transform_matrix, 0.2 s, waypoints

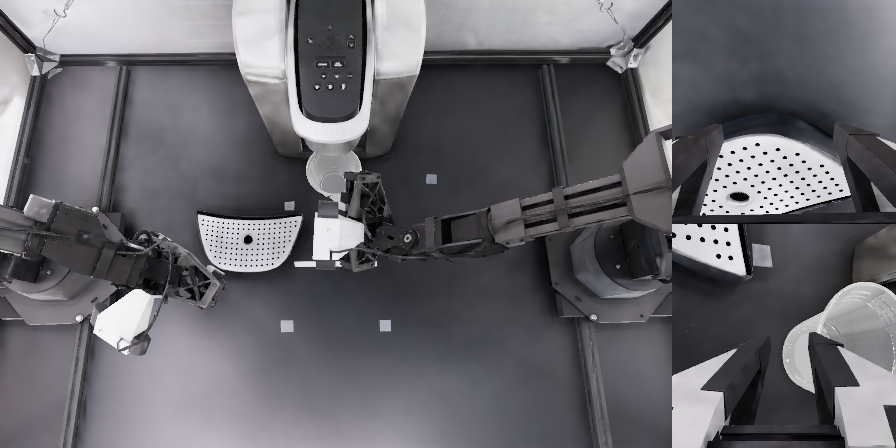R 84 2 81, 45 59 -67, 85 -5 53, 21. L -16 225 65, 13 -8 -99, 52 85 0, 61. Camera -150 -6 785, 28 1 -96, 0 -100 -1
right matrix: -0.281 0.847 0.452 0.084 0.804 -0.050 0.592 0.002 0.524 0.530 -0.667 0.081; gripper: 0.021
left matrix: -0.843 0.523 0.128 -0.016 0.517 0.852 -0.077 0.225 -0.149 0.002 -0.989 0.065; gripper: 0.061

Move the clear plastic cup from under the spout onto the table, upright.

right matrix: -0.275 0.841 0.466 0.091 0.790 -0.079 0.608 0.008 0.548 0.535 -0.643 0.093; gripper: 0.022
left matrix: -0.843 0.522 0.128 -0.016 0.516 0.853 -0.078 0.225 -0.150 0.001 -0.989 0.065
